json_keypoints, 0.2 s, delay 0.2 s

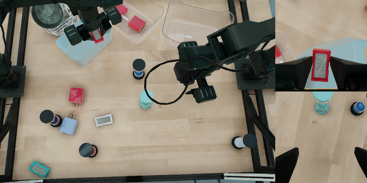R -69 -170 172, -7 33 -94, 97 23 1, 79. L 122 117 130, 0 -2 -100, -46 89 -2, 34. Camera -308 -4 909, 27 -2 -96, -4 -100 1
{"right": {"points": [-60.1, -209.9, 285.0, -116.8, -181.5, 171.7, -20.4, -158.9, 172.4]}, "left": {"points": [122.1, 119.2, 249.9, 109.2, 140.5, 129.4, 134.0, 92.7, 130.4]}}

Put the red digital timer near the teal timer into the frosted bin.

{"right": {"points": [-60.1, -210.0, 285.0, -117.0, -181.6, 171.8, -20.3, -158.9, 172.4]}, "left": {"points": [165.9, 136.9, 259.8, 161.9, 145.0, 139.8, 171.6, 127.5, 139.9]}}
